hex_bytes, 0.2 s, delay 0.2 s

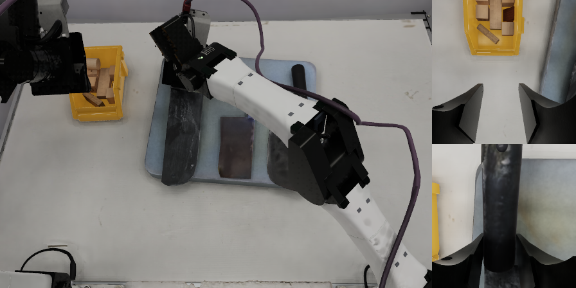R -104 658 493, -20 70 69, 96 28 0, 39. L -290 531 388, -3 78 62, 100 0 5, 49. Camera 736, -2 90 43, 100 3 0

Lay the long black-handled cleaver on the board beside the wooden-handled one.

7CB81E8357EE7EC801FFF800800800800800800798
